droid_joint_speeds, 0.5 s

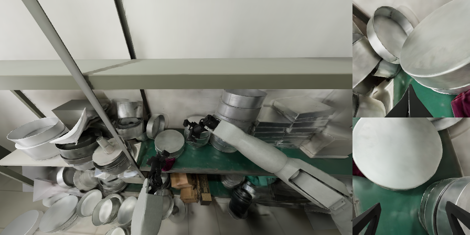R joints -49 -37 56 96 -14 -50 44, 651 -25 207, 32 51 -80, 94 -30 18, 88. L joints -16 1 -6 -118 -46 27 11, 547 193 138, 96 8 -27, -12 -75 -65, 0. Torso joints -310. Base. Camera 153 62 730, 80 0 -60, -1 -100 -1

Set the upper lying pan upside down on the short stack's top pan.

[-0.01, 0.00, 0.14, -0.08, -0.04, 0.13, -0.08, 0.01, 0.26, 0.00, 0.29, 0.10, 0.57, 0.22, 0.35, 1.00, 0.000, 0.000, 0.000, 0.000]
